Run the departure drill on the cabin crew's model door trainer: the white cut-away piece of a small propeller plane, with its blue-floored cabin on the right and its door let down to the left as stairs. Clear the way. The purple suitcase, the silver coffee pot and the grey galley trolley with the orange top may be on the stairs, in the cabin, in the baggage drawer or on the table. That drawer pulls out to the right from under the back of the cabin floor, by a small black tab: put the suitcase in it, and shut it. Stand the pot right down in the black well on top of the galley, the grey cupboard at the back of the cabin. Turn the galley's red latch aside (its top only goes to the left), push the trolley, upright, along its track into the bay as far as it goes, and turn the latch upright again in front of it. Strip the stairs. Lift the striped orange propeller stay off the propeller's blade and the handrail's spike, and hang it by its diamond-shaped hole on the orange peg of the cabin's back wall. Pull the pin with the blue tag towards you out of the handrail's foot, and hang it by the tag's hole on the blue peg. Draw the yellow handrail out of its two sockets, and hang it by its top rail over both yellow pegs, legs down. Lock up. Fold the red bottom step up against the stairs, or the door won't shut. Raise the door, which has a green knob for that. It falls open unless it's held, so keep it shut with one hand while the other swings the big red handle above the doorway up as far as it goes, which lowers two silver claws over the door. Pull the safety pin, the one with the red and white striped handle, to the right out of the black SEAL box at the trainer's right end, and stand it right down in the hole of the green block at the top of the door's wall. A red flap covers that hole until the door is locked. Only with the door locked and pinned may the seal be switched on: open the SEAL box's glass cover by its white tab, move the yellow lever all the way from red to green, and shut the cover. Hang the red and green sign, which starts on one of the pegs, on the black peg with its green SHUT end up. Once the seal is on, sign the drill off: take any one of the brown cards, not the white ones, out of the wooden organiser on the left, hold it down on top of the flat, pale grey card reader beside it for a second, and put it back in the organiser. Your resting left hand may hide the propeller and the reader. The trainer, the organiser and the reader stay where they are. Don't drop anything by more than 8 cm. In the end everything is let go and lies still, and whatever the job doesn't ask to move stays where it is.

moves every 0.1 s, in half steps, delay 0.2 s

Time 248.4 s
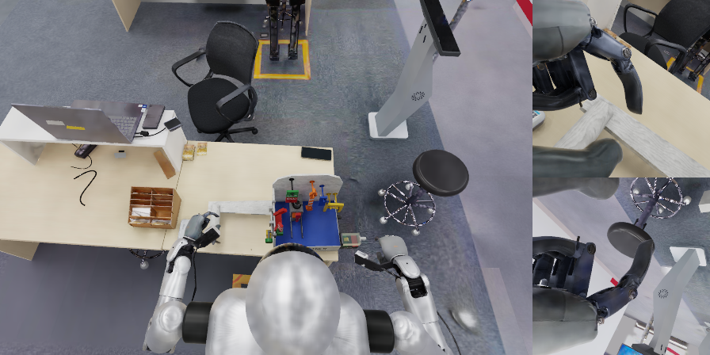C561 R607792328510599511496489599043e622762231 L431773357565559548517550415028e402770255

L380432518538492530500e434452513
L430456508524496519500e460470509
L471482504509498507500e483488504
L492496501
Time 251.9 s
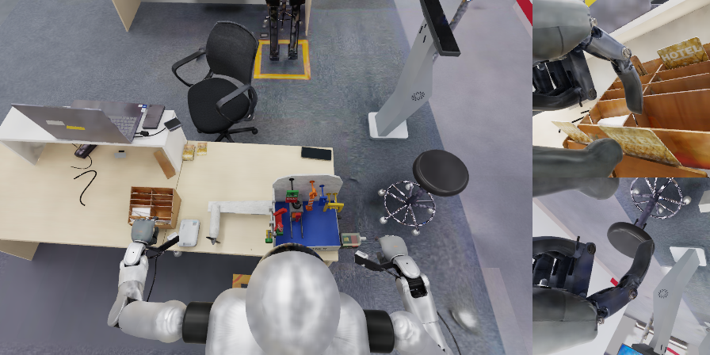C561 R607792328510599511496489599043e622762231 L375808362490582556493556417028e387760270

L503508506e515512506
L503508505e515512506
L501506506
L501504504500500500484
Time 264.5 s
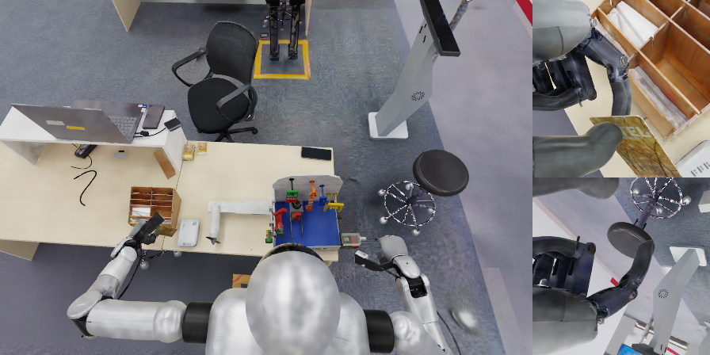C561 R607792328510599511496489599044e622762231 L381800355548586518545493411000e370737268

L493480521532514533500e514530488
L492478517530512532500e514528488
L492480513528512532500e514526488
L493480509526512532500e514526488
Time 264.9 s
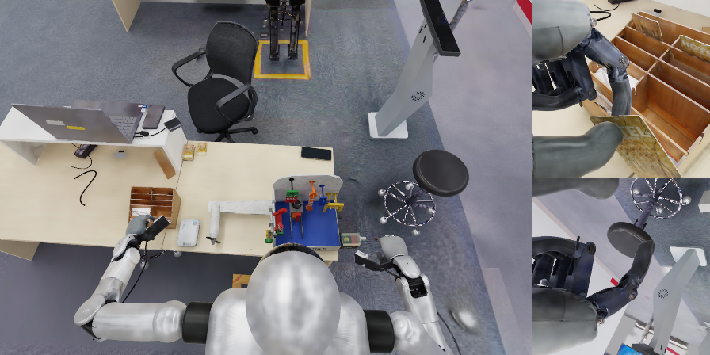C561 R607792328510599511496489599044e622762231 L379796360529590534533524409000e373742266

L491484505524510532500e514524486
L492486501522510531500e514522486
L494490497518510529500e514520488
L495492495516508527500e512518488
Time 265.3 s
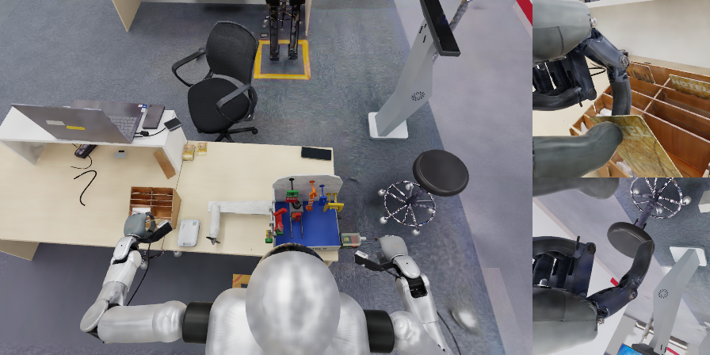C561 R607792328510599511496489599044e622762231 L377791361509587549514548413000e376747263

L495494495514508526500e512518488
L495496493511508524500e512516490
L495498493509506519500e509512491
L497500494508504517500e507510491
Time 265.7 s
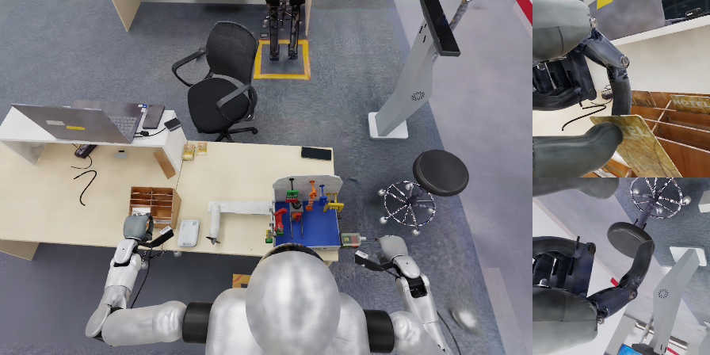C561 R607792328510599511496489599044e622762231 L376790360498583556501556417000e378750261

L497500494506504513500e507510493
L499500496505502509500e505506495
Le503504496
Le502502498
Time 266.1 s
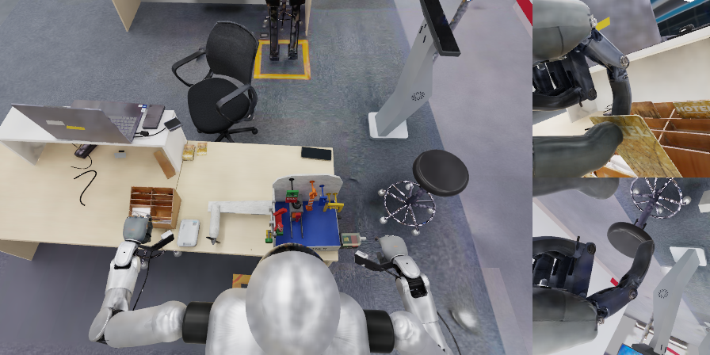C561 R607792328510599511496489599044e622762231 L376790359491579560493560420000e379752260

hold
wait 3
L500510502502502500500
L499522506
L501528508
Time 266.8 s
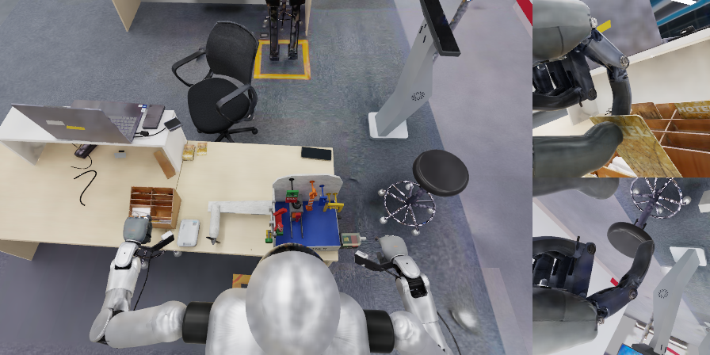C561 R607792328510599511496489599044e622762231 L375792359491579561492560421000e380754260

L503526508502502498500
L503526508
L501524508502502500500
L501520506
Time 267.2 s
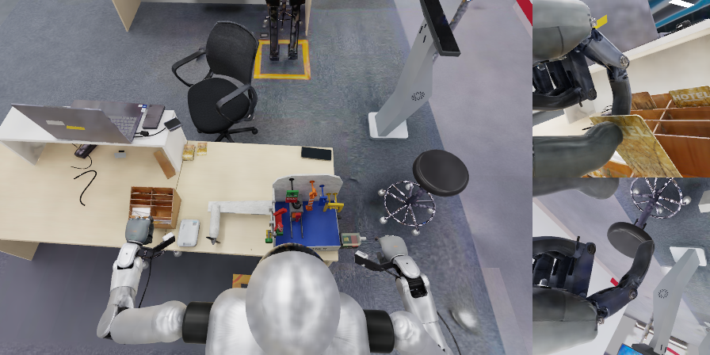C561 R607792328510599511496489599044e622762231 L375797360492579561491561421000e383757263

L501518506502502498500e522520517
L503518506e520520517
L501514508
L501512506
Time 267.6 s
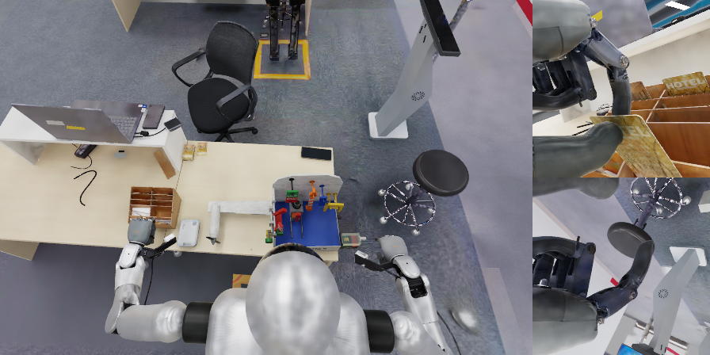C561 R607792328510599511496489599044e622762231 L376801361493578562491562422000e386760266

L501512504502502500500
L501510504
L501510504
L501508504
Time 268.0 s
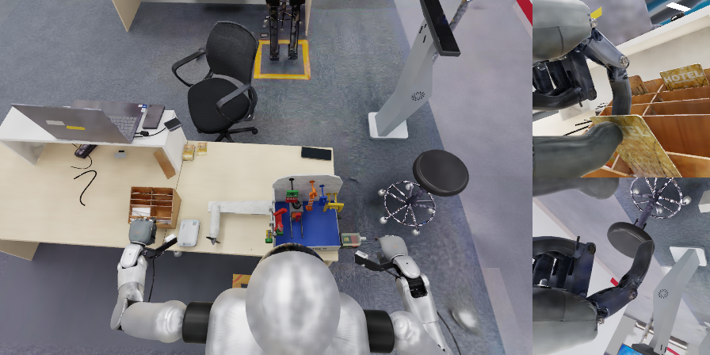C561 R607792328510599511496489599044e622762231 L375804362493577563490562422000e388761269

L501508504
L501508504
L504508503502502498500
L504506503
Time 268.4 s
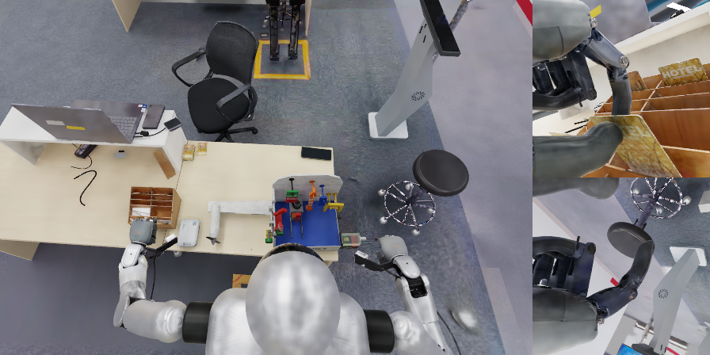C561 R607792328510599511496489599044e622762231 L376805363494577563490563423000e389762271

L501506504
L499506504
L501508504
L501508504
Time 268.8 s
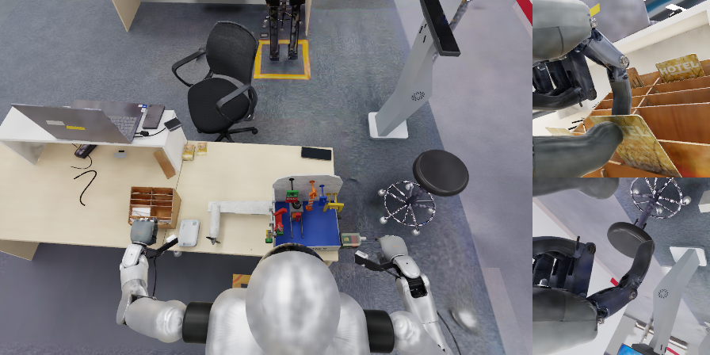C561 R607792328510599511496489599044e622762231 L376807363494577564490563423000e391763273

L502506502
L502506502
L502504502
hold
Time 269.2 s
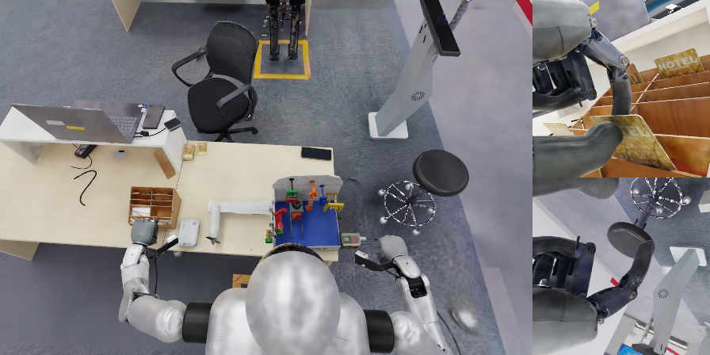C561 R607792328510599511496489599044e622762231 L376808363494577564490563423000e392763275

hold
hold
hold
L500500500502502500527
L500500500502502500527
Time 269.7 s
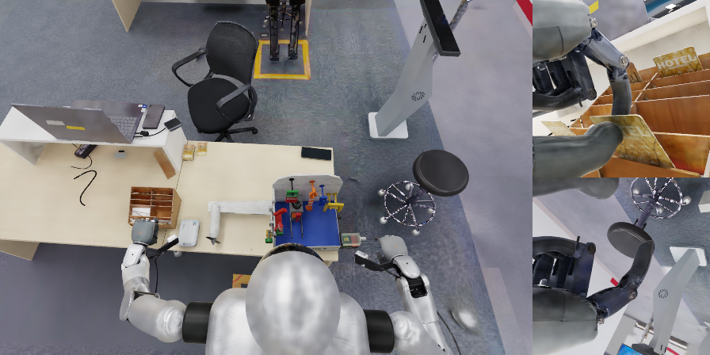C561 R607792328510599511496489599044e622762231 L376808363494577564490563423000e392763276

L500500502500500500518
hold
hold
hold
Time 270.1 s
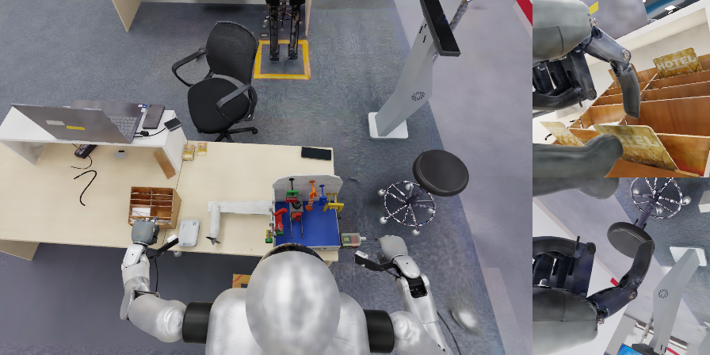C561 R607792328510599511496489599044e622762231 L376808364495576564490564424022e392763275

hold
L498478484
L496454469
L491432460
L493420463
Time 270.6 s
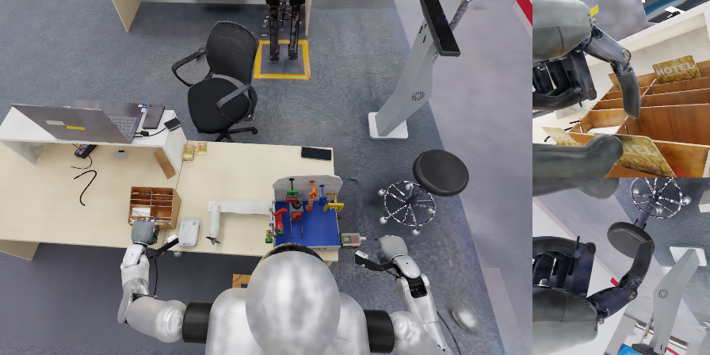C561 R607792328510599511496489599044e622762231 L376804361495576565490564424022e389761270

L495450475
L498488488
hold
hold
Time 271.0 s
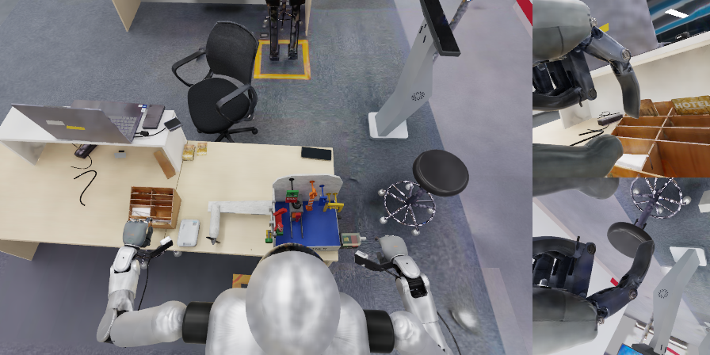C561 R607792328510599511496489599044e622762231 L375794357495576564489564424022e382756260

hold
hold
hold
hold
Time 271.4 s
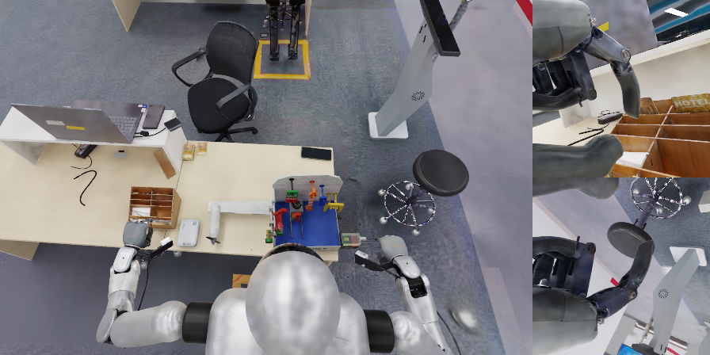C561 R607792328510599511496489599044e622762231 L375794357495576564489564424022e382756260

hold
hold
hold
hold
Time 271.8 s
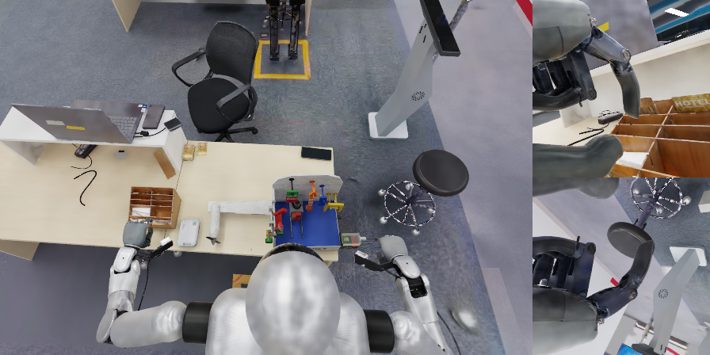C561 R607792328510599511496489599044e622762231 L375794357495576564489564424022e382756259

hold
hold
hold
hold
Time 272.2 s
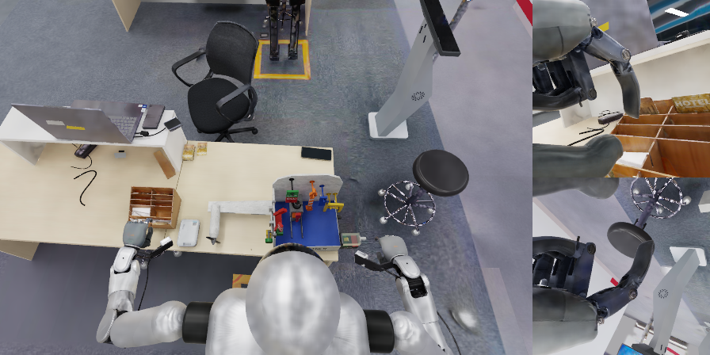C561 R607792328510599511496489599044e622762231 L375794357495576564489564424022e382756259

done
